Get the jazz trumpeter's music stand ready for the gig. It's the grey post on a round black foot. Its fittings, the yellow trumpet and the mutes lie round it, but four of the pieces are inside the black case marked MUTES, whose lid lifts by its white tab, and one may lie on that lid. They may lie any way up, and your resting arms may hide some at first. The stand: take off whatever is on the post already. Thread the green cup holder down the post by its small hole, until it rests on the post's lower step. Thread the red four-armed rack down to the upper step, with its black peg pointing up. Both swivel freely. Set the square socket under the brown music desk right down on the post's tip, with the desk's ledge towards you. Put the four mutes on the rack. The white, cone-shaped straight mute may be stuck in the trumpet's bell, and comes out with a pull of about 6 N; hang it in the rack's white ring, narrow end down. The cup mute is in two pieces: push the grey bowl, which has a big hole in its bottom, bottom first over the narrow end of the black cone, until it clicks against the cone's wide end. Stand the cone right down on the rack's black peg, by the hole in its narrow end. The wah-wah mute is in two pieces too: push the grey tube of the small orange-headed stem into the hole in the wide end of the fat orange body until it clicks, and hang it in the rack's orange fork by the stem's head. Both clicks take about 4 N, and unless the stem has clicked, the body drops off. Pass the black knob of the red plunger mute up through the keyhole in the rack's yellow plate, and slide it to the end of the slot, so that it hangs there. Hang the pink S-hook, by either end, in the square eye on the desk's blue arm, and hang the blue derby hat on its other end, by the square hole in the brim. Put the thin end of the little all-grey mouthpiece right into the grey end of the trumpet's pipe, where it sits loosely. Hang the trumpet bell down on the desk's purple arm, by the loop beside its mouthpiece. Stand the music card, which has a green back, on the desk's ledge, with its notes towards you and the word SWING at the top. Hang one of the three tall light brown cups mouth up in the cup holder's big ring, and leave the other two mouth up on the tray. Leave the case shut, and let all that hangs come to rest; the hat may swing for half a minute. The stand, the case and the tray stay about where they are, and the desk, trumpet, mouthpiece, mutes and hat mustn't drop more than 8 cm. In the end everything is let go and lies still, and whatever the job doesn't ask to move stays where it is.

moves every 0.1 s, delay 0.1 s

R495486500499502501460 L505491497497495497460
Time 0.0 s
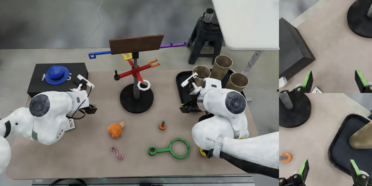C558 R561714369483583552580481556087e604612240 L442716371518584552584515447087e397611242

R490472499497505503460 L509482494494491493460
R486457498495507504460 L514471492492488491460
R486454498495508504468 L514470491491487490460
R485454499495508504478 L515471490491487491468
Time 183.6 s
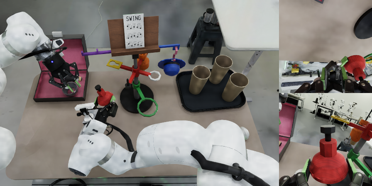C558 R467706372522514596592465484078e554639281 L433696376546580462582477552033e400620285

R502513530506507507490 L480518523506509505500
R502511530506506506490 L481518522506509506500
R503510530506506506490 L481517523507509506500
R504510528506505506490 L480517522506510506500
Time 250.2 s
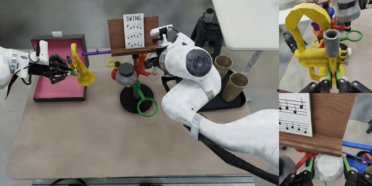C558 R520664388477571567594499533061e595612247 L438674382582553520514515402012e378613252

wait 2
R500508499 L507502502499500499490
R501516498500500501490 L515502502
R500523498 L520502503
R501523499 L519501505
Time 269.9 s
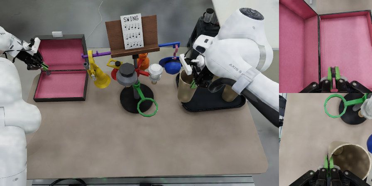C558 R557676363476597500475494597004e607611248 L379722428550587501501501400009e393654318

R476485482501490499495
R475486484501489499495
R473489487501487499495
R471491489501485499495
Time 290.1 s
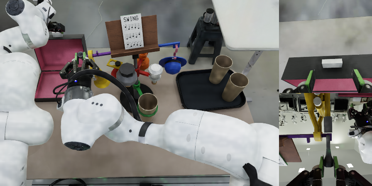C558 R451643378488506599401504488023e568624271 L395691461500583556600499501079e412639307

R499503501 L499509510
R499504501 L499509509
R499504501 L500510508
R499504501 L500509508
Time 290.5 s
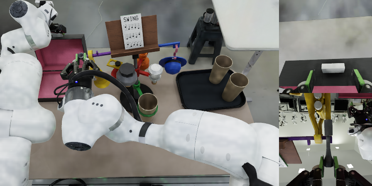C558 R451645378488506599401504488023e568624271 L394696465500583556600500501079e411643310

R499503502 L500506508
R499504502 L500505507
R499506502 L500506505
R499505502 L500504503
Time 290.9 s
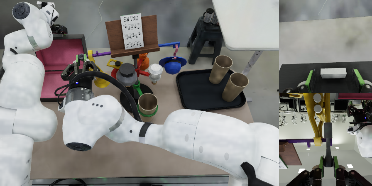C558 R451646378488506599401504488023e568624271 L394698467500583557600500501079e411646312

R499504502
R499505502
R499507502 L500500501501500500460
R499507502 L500500501501500500460
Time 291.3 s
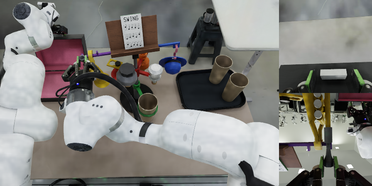C558 R451649379488506599401504488023e568624272 L394699467500582557600500501078e411646313

R500503501 L500500501500500500460
L500500500500500500460
L500499500500500500460
L500500500500500500460
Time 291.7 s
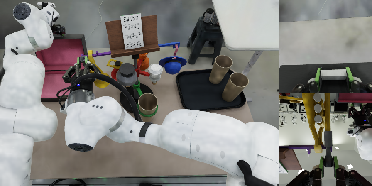C558 R451650379488506599401504488023e567625272 L394699467500582557600499501051e411647313

L500500500500500500460
L500500500500500500460
hold
R499500500500500500520 L500495490
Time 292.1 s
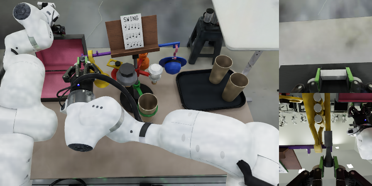C558 R451650379488506599401503488023e567625272 L394699467500582557600499501051e411646312

R499500500499500500520 L500489480
R499500500499500500520 L500486469
R500501501500500500512 L500486467
L500489468
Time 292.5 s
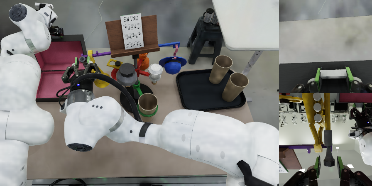C558 R451650379488506599401503488041e567625272 L394695459500582557600499501051e412638306

L500490467
R501499490 L500492465
R502498480 L500493464
R506498471 L500496465
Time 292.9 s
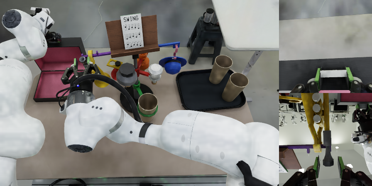C558 R450650377487506599401503487043e568624271 L395692446500582557600500501051e412627293

R509497469 L500498465
R516495473499501500540 L500500466
R521493476500501500540 L499502465
R524492478500500500540 L499506465
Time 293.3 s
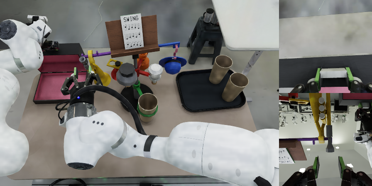C558 R454648365488506599401503488050e573620264 L395692432500582557600500501051e408619281

R524493478500500500531 L499509465
R524492478500500500522 L499513467
R523492479500500500513 L499515467
R514497488 L499519468
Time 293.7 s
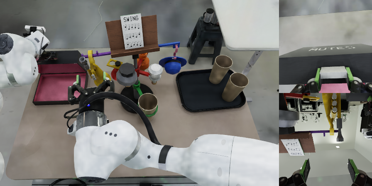C558 R464644356488506599401503488085e581615256 L395695419500582558600500500051e400614270

R505500496 L499523468
R499503502 L499526470
R499502501 L498529470
R500500501 L498533472
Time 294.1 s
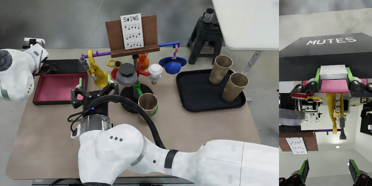C558 R466643354488506599401503488087e584614253 L395701408500581558600499500051e392612262

L498533474
L498532478
L498531479
L498532481
